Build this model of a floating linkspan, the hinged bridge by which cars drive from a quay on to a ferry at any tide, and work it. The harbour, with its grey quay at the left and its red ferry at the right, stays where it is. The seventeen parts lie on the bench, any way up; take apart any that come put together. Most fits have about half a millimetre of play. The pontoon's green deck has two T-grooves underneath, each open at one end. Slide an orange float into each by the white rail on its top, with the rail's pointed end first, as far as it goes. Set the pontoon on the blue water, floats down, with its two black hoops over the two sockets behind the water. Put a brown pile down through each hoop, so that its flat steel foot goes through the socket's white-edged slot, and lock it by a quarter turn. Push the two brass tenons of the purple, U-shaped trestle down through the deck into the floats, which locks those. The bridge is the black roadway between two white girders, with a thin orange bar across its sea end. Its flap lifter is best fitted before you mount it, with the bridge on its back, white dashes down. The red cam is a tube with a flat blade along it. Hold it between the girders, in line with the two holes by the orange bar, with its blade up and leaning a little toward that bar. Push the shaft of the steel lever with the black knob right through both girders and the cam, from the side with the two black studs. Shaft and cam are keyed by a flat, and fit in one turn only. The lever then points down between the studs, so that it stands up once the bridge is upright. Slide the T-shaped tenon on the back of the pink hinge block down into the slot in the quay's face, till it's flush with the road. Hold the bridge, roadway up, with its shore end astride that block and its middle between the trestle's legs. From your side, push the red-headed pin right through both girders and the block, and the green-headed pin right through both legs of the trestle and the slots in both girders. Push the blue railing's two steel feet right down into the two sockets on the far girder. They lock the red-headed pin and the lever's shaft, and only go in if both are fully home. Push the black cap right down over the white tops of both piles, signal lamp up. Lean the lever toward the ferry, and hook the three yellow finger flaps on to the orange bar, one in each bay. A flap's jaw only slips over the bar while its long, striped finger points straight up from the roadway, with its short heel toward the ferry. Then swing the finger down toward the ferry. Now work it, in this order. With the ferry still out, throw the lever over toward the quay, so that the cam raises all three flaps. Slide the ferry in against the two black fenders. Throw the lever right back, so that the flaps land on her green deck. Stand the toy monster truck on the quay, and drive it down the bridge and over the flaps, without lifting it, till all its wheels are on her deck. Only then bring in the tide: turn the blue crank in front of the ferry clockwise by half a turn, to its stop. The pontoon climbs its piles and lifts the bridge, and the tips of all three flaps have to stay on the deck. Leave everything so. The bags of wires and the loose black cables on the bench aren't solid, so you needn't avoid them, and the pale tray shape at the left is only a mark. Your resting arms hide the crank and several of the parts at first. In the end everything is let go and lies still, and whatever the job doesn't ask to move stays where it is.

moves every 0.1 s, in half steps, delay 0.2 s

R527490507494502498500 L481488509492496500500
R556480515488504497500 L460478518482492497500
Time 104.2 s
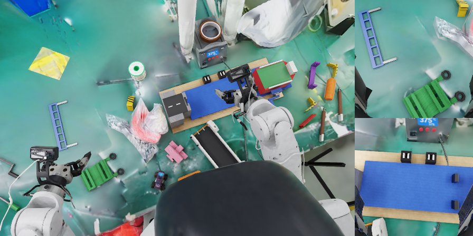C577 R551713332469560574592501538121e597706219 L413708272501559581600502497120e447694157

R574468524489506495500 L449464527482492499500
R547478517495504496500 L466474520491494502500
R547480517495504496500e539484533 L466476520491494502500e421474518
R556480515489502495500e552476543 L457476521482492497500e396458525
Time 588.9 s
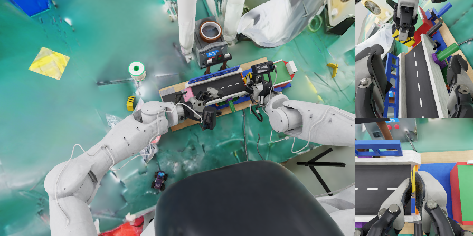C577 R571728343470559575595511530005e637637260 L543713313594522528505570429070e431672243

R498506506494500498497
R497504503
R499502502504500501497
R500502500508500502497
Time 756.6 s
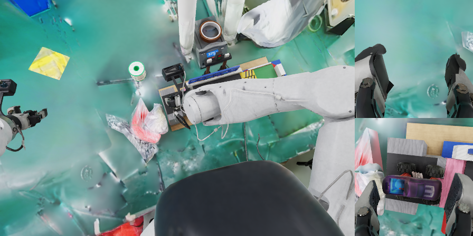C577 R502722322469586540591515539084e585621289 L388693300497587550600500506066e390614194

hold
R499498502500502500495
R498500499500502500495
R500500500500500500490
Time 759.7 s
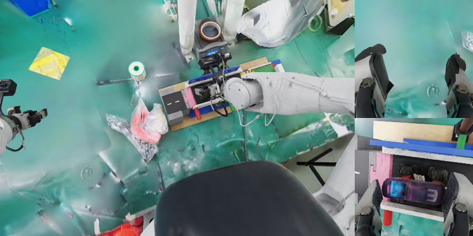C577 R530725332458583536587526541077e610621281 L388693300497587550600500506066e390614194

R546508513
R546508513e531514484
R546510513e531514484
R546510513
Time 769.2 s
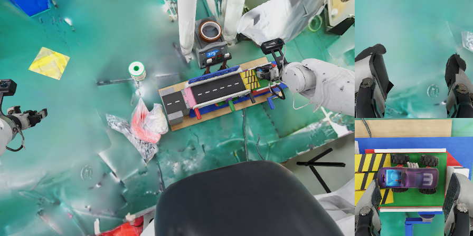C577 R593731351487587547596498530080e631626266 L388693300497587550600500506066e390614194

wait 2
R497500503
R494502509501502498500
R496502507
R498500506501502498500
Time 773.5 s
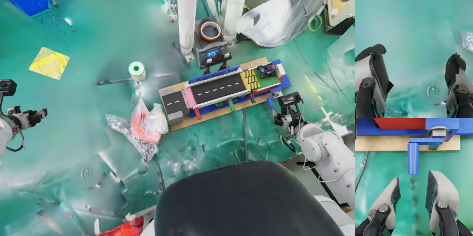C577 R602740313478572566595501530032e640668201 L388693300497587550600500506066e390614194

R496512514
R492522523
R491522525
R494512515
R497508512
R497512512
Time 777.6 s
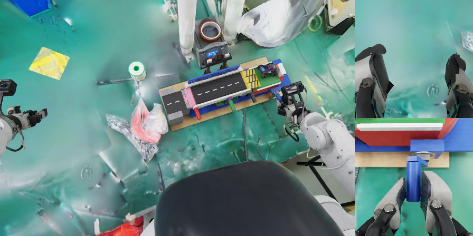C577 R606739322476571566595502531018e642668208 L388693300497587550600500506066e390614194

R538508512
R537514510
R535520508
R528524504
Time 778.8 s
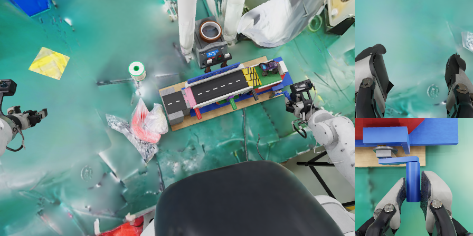C577 R616745327479571568595501530018e642669212 L388693300497587550600500506066e390614194

R497512495
R497514495
R497514495
R497510495
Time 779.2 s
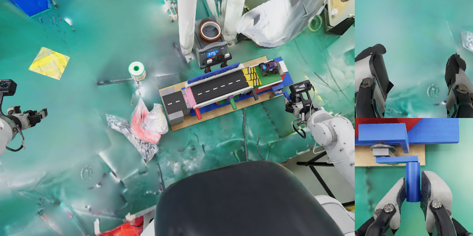C577 R617747327479571568595500530018e642669213 L388693300497587550600500506066e390614194

R497506495
R497506495
R497506495
R497506495
R497504495
R499504496
R499504496
R499504496
R499504496
R499502496
R499502498
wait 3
R499502498500500500514
R499502498500500500514
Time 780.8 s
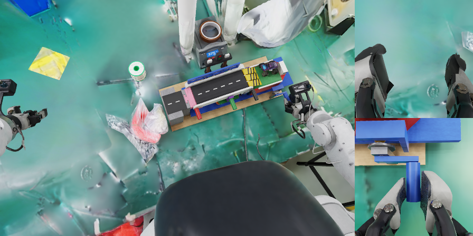C577 R617748327479571567595500530018e642669213 L388693300497587550600500506066e390614194

R500498500500500500510
R504490509
R504490509
R502494507
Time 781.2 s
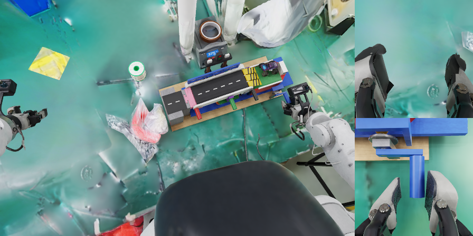C577 R616750325478572566595501530030e642669213 L388693300497587550600500506066e390614194

R501496504
R505484491
R509472475
R511456459
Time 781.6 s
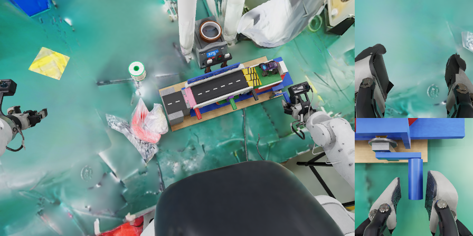C577 R617748325478571567595501530030e642668210 L388693300497587550600500506066e390614194

R512446447
R500428461
R488420474
R477412487
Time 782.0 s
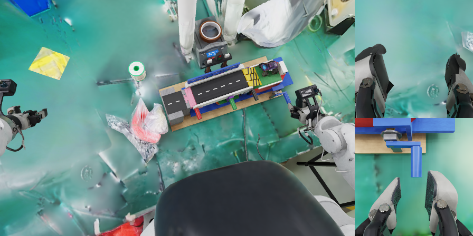C577 R618737317478572566595501530030e642664202 L388693300497587550600500506066e390614194

R475414493
R472412496e504476486
R472412496e506474491
R472414495
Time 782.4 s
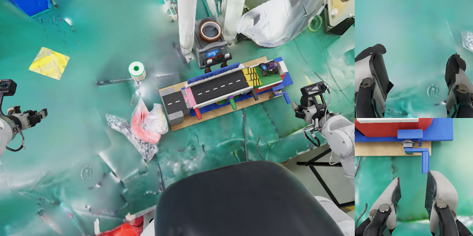C577 R613719316478571567596501530030e642661197 L388693300497587550600500506066e390614194

R472414495
R484448498
R496480501
hold
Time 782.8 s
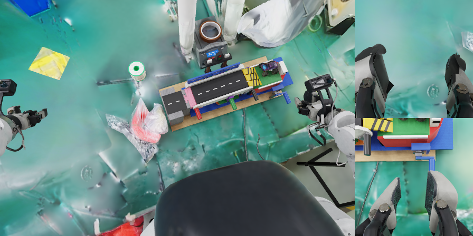C577 R608704315478571567595501531030e642659196 L388693300497587550600500506066e390614194

hold
hold
hold
hold
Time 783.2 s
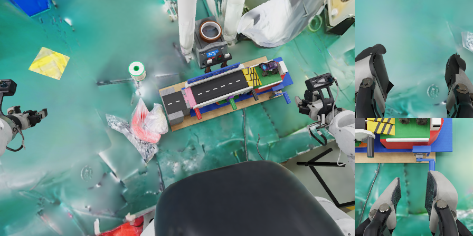C577 R608704315478571567595501531030e642659196 L388693300497587550600500506066e390614194

hold
hold
hold
hold
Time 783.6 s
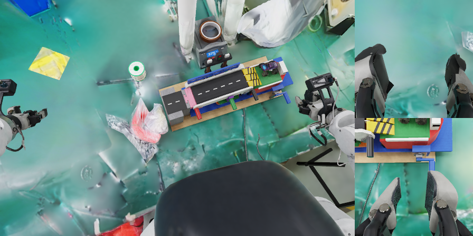C577 R608704315478571567595501530030e642659196 L388693300497587550600500506066e390614194

hold
hold
hold
hold
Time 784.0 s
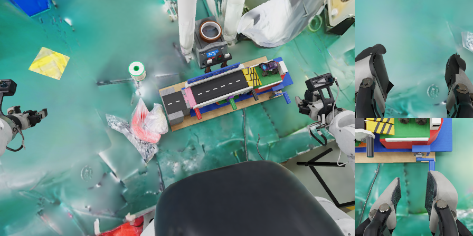C577 R608704315478571567595501530030e642659196 L388693300497587550600500506066e390614194

done
